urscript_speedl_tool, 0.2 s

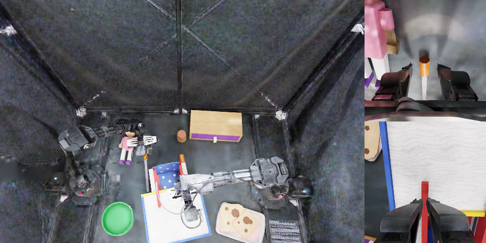R 16 1057 158, 5 100 -5, -98 4 -21, 2. L -203 1234 402, 6 92 -38, 99 0 15, 46. Camera 1260, 0 90 43, 100 0 0

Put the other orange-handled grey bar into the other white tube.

speedl(in_tool([-0.002, -0.001, 0.001, 0.00, 0.00, 0.00]), a=5) # right
rq_move(246) # right
speedl(in_tool([0.001, 0.000, 0.038, 0.00, 0.00, 0.00]), a=5) # left
rq_move(78) # left
